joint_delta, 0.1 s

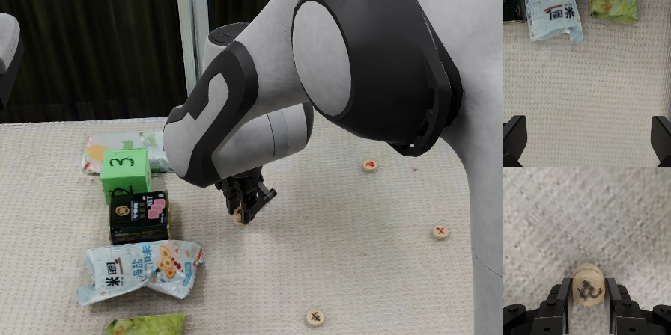R joints 21 27 1 -124 -2 150 24, 521 -33 37, 0 0 -100, -71 -70 0, 22. L joints 1 -40 0 -152 -1 114 45, 340 250 312, 2 -1 -100, -100 -2 -2, 85. Camera -131 -27 800, 70 -3 -72, -4 -100 0

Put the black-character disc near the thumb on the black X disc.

R500506500500500509500478
